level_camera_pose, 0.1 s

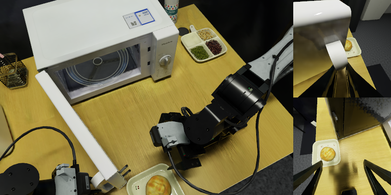R 47 552 152, -62 76 -19, -32 -2 95, 98. L -128 550 61, 79 57 20, 26 -2 -96, 23. Camera 716, 0 87 49, 100 0 0
R512638288438576481468498595098 L468637265579557520526498404023

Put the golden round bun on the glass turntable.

R514639282435571474462499592098 L468638266579557523528500404000
